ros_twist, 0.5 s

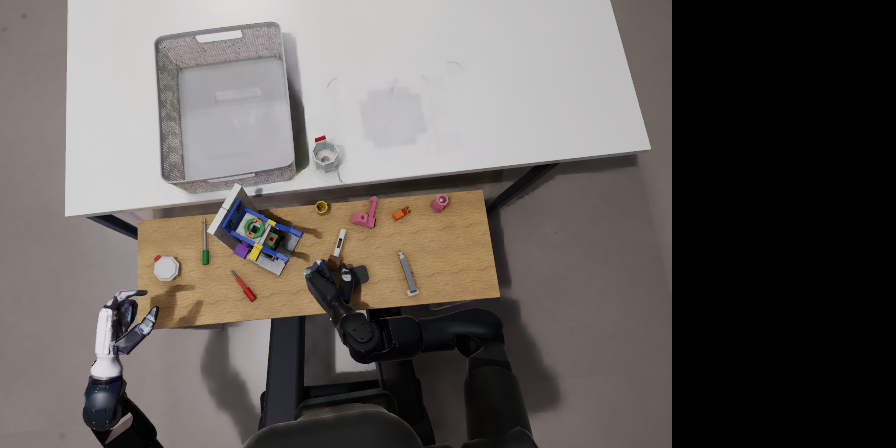R 360 -37 -17, 49 -33 -81, 34 92 -17, 39, tips -55 85 161, -59 143 173, -48 91 112, -66 101 104, -85 106 97. L 321 303 182, 39 -92 7, 85 39 36, 26, tips -5 95 162, -6 148 169, 13 109 112, 26 107 111, 47 108 113. Camera 208 -24 1061, 22 -3 -97, -16 -99 -1

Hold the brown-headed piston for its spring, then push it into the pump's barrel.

right_twist: {linear: {x: 0.004, y: 0.001, z: -0.025}, angular: {x: -0.01, y: -0.03, z: 0.00}}
right_gripper: {position: 0.045}
right_thumb: {thumb_x: 0.000, thumb_y: 0.000, thumb_z: 0.000}
right_index: {index_x: 0.000, index_y: 0.000, index_z: 0.000}
right_middle: {middle_x: 0.000, middle_y: 0.000, middle_z: 0.000}
right_ring: {ring_x: 0.000, ring_y: 0.000, ring_z: 0.000}
right_little: {little_x: 0.000, little_y: 0.000, little_z: 0.000}
left_twist: {linear: {x: 0.001, y: 0.000, z: -0.001}, angular: {x: 0.00, y: 0.00, z: 0.00}}
left_gripper: {position: 0.032}
left_thumb: {thumb_x: 0.000, thumb_y: 0.000, thumb_z: 0.000}
left_index: {index_x: 0.000, index_y: 0.000, index_z: 0.000}
left_middle: {middle_x: 0.000, middle_y: 0.000, middle_z: 0.000}
left_ring: {ring_x: 0.000, ring_y: 0.000, ring_z: 0.000}
left_little: {little_x: 0.000, little_y: 0.000, little_z: 0.000}
